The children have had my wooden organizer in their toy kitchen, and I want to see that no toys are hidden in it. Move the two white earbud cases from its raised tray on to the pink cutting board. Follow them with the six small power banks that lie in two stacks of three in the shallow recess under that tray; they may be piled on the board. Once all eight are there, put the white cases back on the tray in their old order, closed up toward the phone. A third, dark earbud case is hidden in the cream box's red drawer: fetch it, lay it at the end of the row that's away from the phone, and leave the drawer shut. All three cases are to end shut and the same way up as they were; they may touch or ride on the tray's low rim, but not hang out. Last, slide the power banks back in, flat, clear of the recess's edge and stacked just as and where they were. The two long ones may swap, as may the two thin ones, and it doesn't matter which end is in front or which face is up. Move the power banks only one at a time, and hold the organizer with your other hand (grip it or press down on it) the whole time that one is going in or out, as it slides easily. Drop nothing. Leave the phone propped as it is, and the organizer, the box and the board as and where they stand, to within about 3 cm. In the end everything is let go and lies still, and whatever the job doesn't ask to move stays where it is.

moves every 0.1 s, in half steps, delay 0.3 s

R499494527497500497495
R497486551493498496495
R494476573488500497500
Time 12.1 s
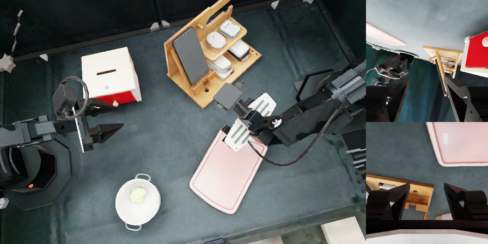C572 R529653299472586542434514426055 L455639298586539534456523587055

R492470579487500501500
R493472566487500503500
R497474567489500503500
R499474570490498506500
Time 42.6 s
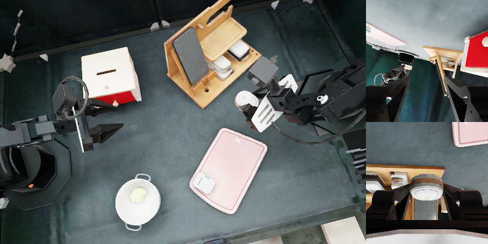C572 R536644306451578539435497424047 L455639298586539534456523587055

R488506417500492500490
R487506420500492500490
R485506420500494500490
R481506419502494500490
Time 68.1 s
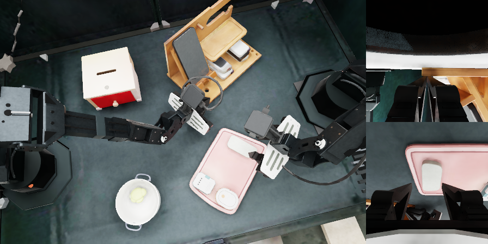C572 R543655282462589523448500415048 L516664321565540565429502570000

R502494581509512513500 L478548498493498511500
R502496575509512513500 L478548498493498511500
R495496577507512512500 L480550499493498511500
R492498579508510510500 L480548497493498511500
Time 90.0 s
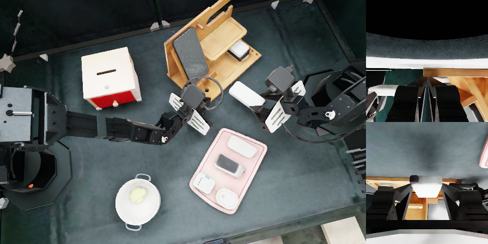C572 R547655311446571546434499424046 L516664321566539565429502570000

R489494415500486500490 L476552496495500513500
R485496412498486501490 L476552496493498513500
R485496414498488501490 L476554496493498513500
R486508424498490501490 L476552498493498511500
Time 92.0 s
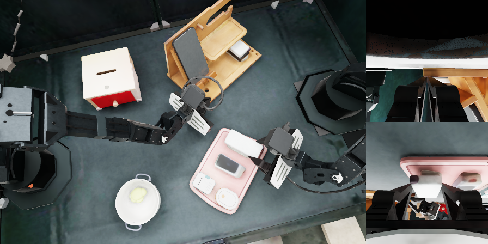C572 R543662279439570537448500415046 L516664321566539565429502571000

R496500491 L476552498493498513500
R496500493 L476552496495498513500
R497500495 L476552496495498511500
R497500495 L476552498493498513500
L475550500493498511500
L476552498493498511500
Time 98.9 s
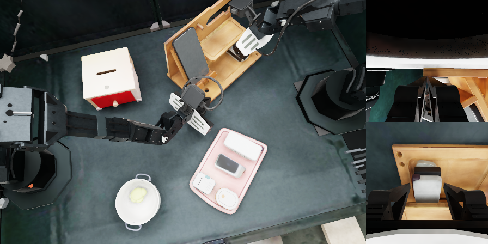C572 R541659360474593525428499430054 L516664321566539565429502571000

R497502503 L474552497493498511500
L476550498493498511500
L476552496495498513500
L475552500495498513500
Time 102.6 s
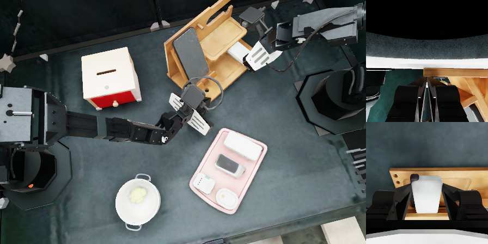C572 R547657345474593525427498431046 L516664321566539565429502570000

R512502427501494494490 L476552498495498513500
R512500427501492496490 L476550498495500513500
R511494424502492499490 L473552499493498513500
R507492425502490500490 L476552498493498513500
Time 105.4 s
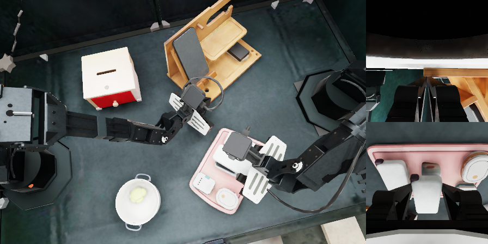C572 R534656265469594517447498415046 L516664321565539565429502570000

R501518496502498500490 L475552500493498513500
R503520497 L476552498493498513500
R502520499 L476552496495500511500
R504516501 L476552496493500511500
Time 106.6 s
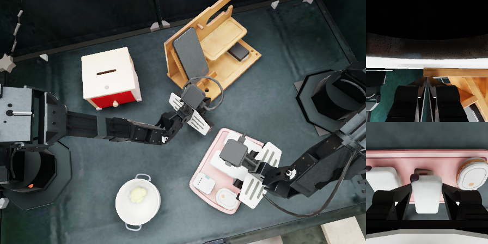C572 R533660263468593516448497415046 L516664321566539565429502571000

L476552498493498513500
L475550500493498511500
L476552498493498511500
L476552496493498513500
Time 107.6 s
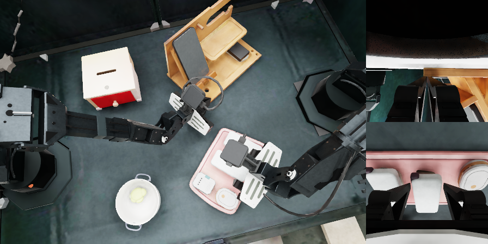C572 R533661264469593517448498414054 L516664321566539565429502571000

R497466495498500501500 L473550499493498511500
R492432490495500503500 L473552499493498511500
R503426513497502503500 L476552498493498513500
R517434539498504501500 L476552496495498513500
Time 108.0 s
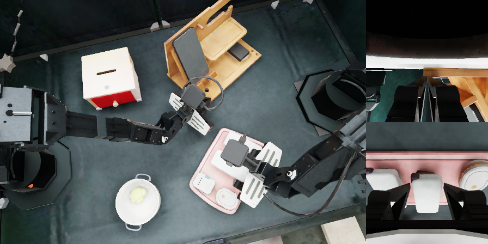C572 R533661264469593517448499415054 L516664321566539565429502571000

R519454546 L476552498495498513500
R522478561500506500500 L474554497493498513500
R525496572500508500500 L475552500493498511500
R525500572500508500500 L476552498493498511500
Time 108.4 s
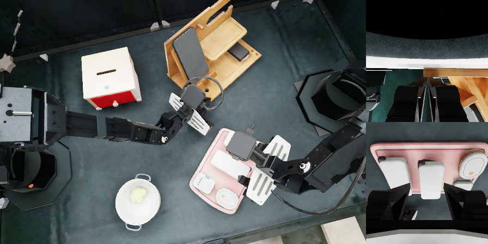C572 R535651266468593517448497415054 L516664321566539565429502571000

R524502574500508500500 L476552498493498511500
R528502577500508500500 L476550498495498511500
R524504574500508500500 L476550498495498511500
R522506576500508500500 L476550496495498513500
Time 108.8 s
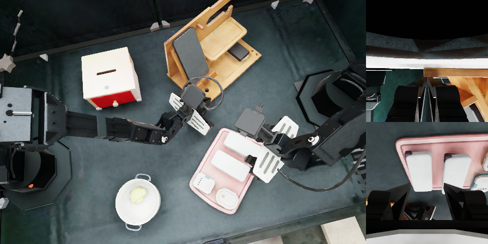C572 R540650278469593518444498417054 L516664321566539565429502571000

R519506579500508500500 L476552498495498513500
R518506577502508500500 L475550500493498511500
R513506580502508500500 L475550500493498511500
R508506583500506500500 L476550498493498511500
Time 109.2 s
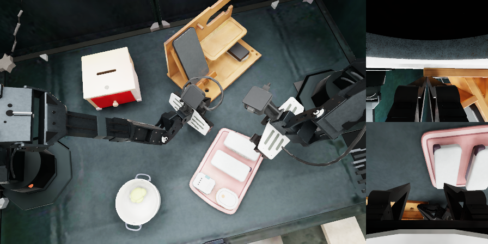C572 R545650290470593520440497420054 L516664321566539565429502571000

R504506580500506500500 L476552496493498513500
R498508580500508500500 L476552496495498513500
R494508579500508498500 L476552498493498511500
R493508577500508498500 L473552499493498513500
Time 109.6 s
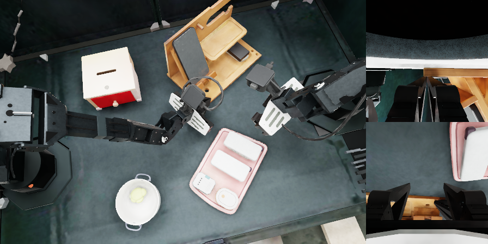C572 R547651304470593521437497422054 L516664321566539565429502571000

R487504577500508500500 L476552498493498513500
R478500577500506502500 L476552496493500511500
R477500575500506502500 L476554496495498513500
R482504578500508502500 L476552498495498513500
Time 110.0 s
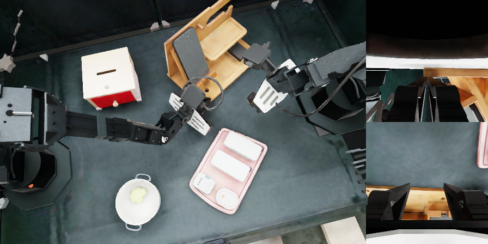C572 R545652318471593523434498425054 L516664321566539565429502571000

R486508581500508500500 L476552498493498513500
R488506578500506500500 L474552497493498511500
R500512572498506500500 L474552497493498511500
R508516564 L476554496495498513500
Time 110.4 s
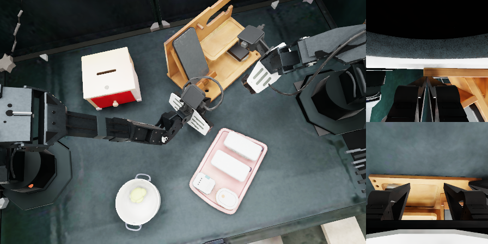C572 R543652331471593524432497427054 L516664321566539565429502571000

R513518553499504498500 L476554496495498513500
R516520543499504496500 L476552498493498513500
R512520532 L475550500493498511500
R512516528 L475552500493498511500
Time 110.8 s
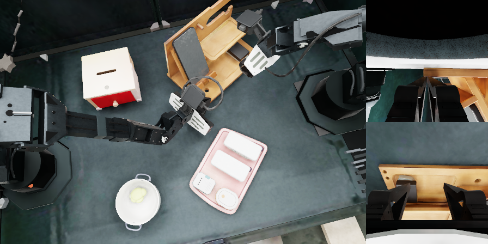C572 R544653343471592525430497429054 L516664321566539565429502571000

R509514523 L476552496495498513500
R507512520 L476552496495498513500
R506512516 L476550498493498511500
R504510516 L473552499493498511500
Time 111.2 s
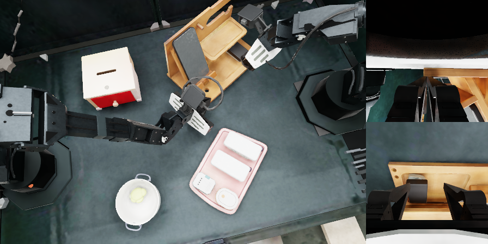C572 R546655349472593526430498429054 L516664321566539565429502571000

R506510516 L476552498495498511500
R506510516499504498500 L476552496495498513500
R505510512 L476550498495498513500
R504508507 L475552500493498511500
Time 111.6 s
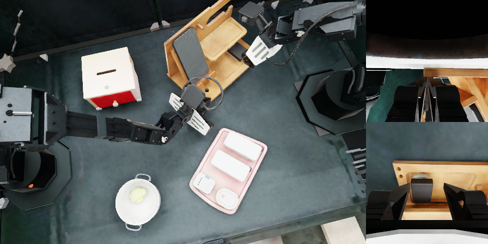C572 R546656351472593526430498429054 L516664321566539565429502571000

R501506504 L475552500493498511500
R501506504 L476550498493498511500
R499506504 L476552496493498513500
R499506504 L476552496495498513500
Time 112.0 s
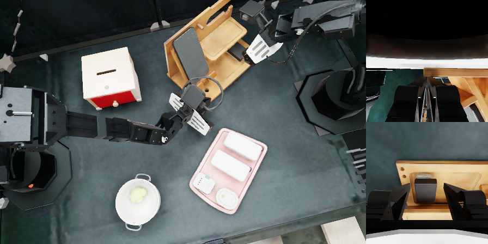C572 R547657353473593526429499430054 L516664321566539565429502571000

R500504502 L474554497495498513500
L473554499493498513500
L475552500493498511500
L476552498493498513500
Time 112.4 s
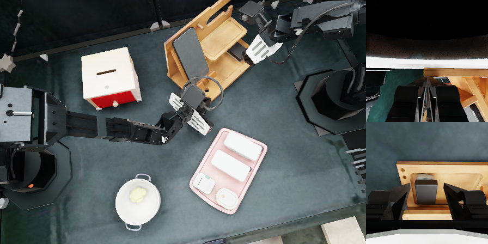C572 R547657353474593525428499430054 L516664321566539565429502571000

L476552496495498513500
L474554496493498513500
R481498516501500502500 L474554497493498513500
R468496529 L475552500493498511500
R467496531501500504500 L474554497493498513500
R478508523 L476552496493498513500
R485516517500500500500 L476552496493498513500
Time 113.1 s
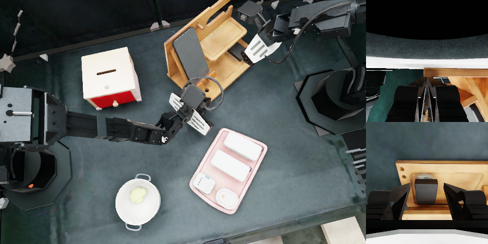C572 R546658354473593525428499430054 L516664321566539565429502571000

R491520512 L474554497493498513500
R491516512 L476552498495498513500
R494510507 L474554497495498513500
R494506507 L474554497493498513500
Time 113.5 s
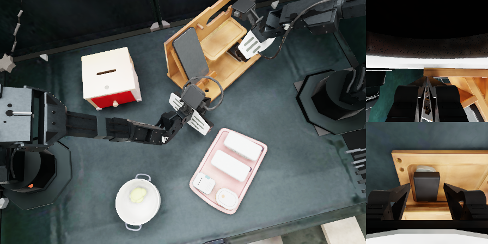C572 R543660358473593525428498430054 L516664321566539565429502571000

R492504506 L473552499493498511500
R492506508 L475554500493498511500
R492506508 L476554496495498513500
R492508508 L476552496495498513500
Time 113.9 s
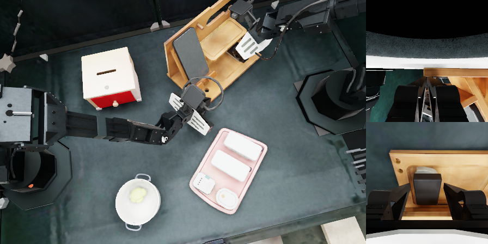C572 R542662359473593525428498430054 L516664321566539565429502571000

R492504506 L476550498495498511500
R495500505 L473550499493498511500
R495496503 L475550500493498511500
L476552498493498513500
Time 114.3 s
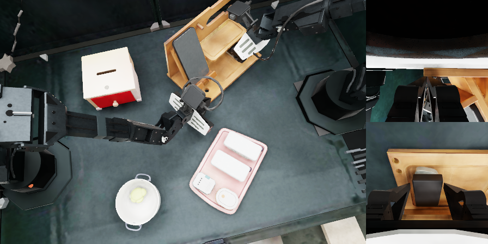C572 R541664360474593525429499430054 L516664321566539565429502571000

L476552496495498513500
R498496501 L476552496493498511500
L476552498493498511500
R498496501 L475552500493498513500
L476550498495498513500
L476552496495498513500
L476554498493498513500
L475552500493498511500
R500500500498500500478 L475552500493498511500
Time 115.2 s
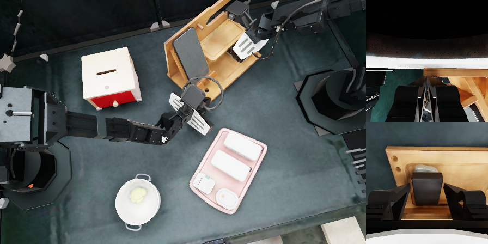C572 R540664361473593525429499430054 L516664321566539565429502571000

R500500500500500500478 L476552498495498513500
R500500500500500498488 L476552496493498513500
R500500500500500500489 L476552498493498511500
R500500500500498500489 L476552498493498511500
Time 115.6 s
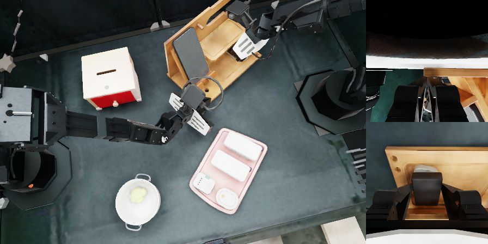C572 R540664361473593525428498430045 L516664321566539565429502571000

L476552498495498513500
L476552498495498513500
L476552498495498511500
L475552500493498511500
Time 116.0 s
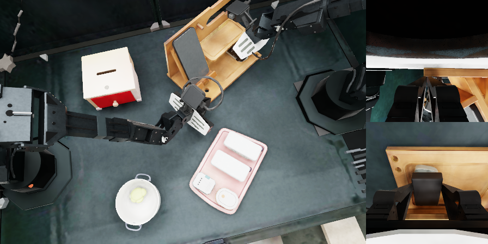C572 R540664361473593525428498430045 L516664321566539565429502571000

L475552500493498511500
L476550498493498511500
L474552497495498513500
L474552497495498513500
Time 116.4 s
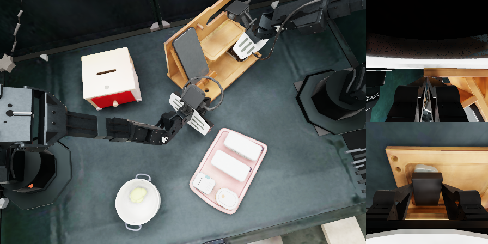C572 R540664361473593525429498430045 L516664321566539565429502571000

L474554497493498513500
L473554499493498513500
L474554497493498513500
L476554496493498513500
R500488500 L476554496493498513500
R500478500 L474552497493498513500
R521478481 L476550498495498513500
R541484461498502500490 L476552498495498513500
R536494464 L476552498493498513500
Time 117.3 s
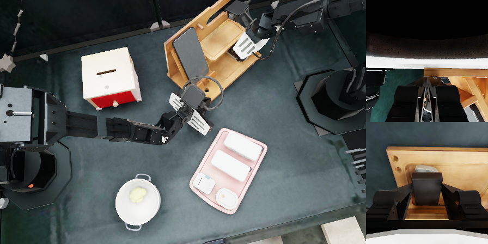C572 R541664361474593525429499430045 L516664321566539565429502570000

R526500447 L475552500493498511500
R522502431 L476552498493498511500
R517502432 L476552498493498513500
R508502430 L476552498493498513500
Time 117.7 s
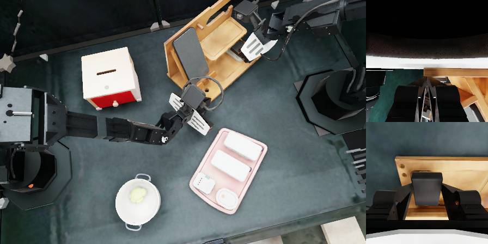C572 R545661356474593525428498430045 L516664321566539565429502571000

R500504426 L476552498493498511500
R495502422 L476552498493498511500
R494494420502494499490 L476552498495498513500
R497488421502494499490 L476552498495498513500
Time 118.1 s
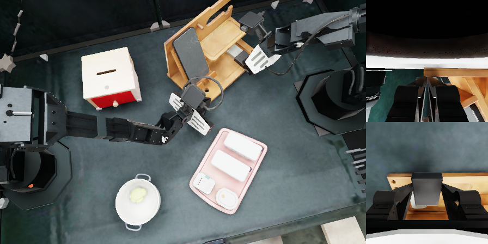C572 R547660345473593524427497431045 L516664321566539565429502571000

R497482423502492500490 L476550498493498511500
R501478424502492500490 L475552500493498511500
R503472424502492500490 L476552498493498511500
R507472425502492500490 L476552498495498513500
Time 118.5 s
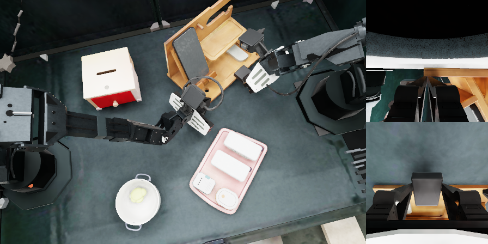C572 R546659331473593524429497430045 L516664321566539565429502571000

R507470423500492500490 L476552496495500513500
R507470423500492500490 L476550498495498511500
R507472425500492500490 L474552497493498513500
R499478421502490500490 L476554496493498513500
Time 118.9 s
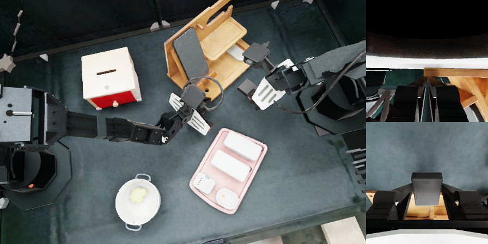C572 R547655318472593523432497426045 L516664321566539565429502571000

R494482418502488499490 L474554497493498513500
R489488421502488499490 L476552498493498511500
R480494423502488499490 L474554497493498513500
R474498423502488499490 L474552497495498513500
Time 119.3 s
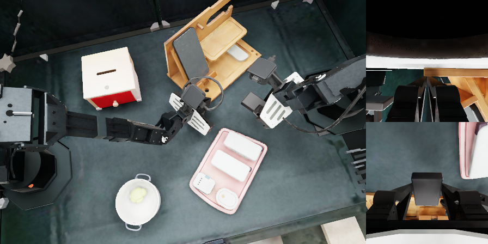C572 R548651304470593520437497423045 L516664321566539565429502571000

R472500425502488499490 L476552498495498513500
R482500450502492500490 L476552498493498511500
R483512461500494500490 L473552499493498511500
R482520465500494500490 L476552498493498513500
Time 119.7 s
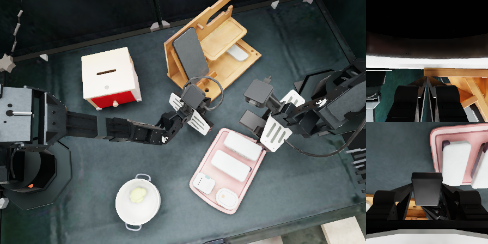C572 R545650291469593518443498418045 L516664321566539565429502571000

R482524465502494500490 L474554496495498513500
R486520467 L476552496495498513500
R490514475502496500490 L474554497493498513500
R494514484 L475552500493498511500
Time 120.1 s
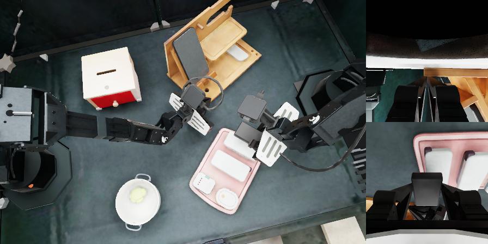C572 R542652284469594517447498415045 L516664321566539565429502571000

R494516490 L473552499493498511500
R495516495 L476550498495498511500
R497516495 L476552496495498513500
R501516496 L474552497495498513500
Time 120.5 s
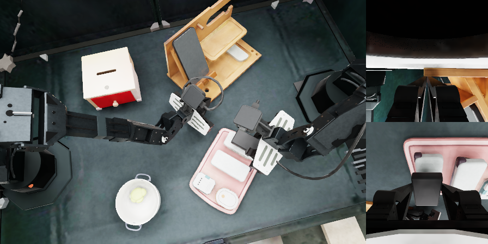C572 R540655280469594517448498414045 L516664321566539565429502571000

R500518498 L473552499493498513500
R502516499 L475550500493498511500
R504514501 L474554497493498513500
R506510501 L476552496495498513500
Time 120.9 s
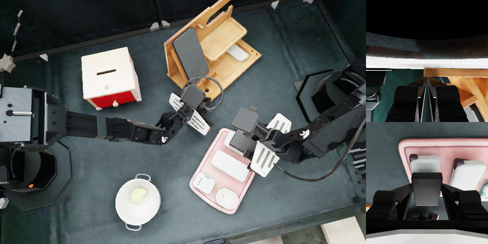C572 R539657279468594516448497414045 L516664321566539565429502571000

R506506501 L474554497495498513500
R506506501 L474554497493498513500
R505506503 L475550500493498511500
R505506503 L473552499493498513500
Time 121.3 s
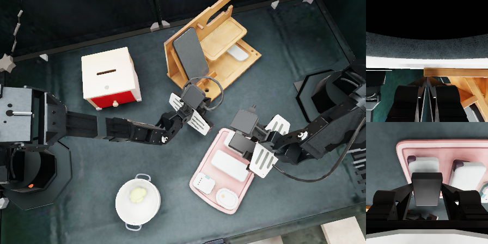C572 R539658279468594516448497414045 L516664321566539565429502571000

R503504503 L474554496495498513500
R504504501 L476552496493498511500
R502502500 L476552498493498511500
L475550500493498511500
L474552497495498513500
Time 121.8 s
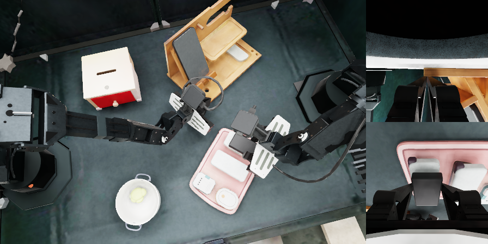C572 R539658279468593516449498414045 L516664321566539565429502571000

L476552498495498513500
R500500500500500500514 L476552498493498513500
R500500500500500500511 L474552497495498513500
R500500500500500500508 L474552497493498513500
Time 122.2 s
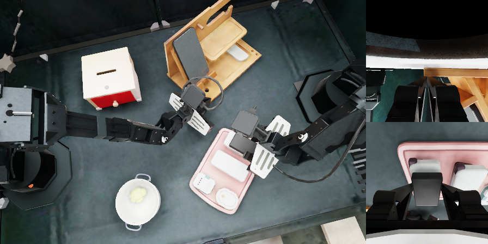C572 R540659279469593517449498414045 L516664321566539565429502571000

L474552497493498513500
L476552498493498511500
L476552498495498511500
L476554496495498513500
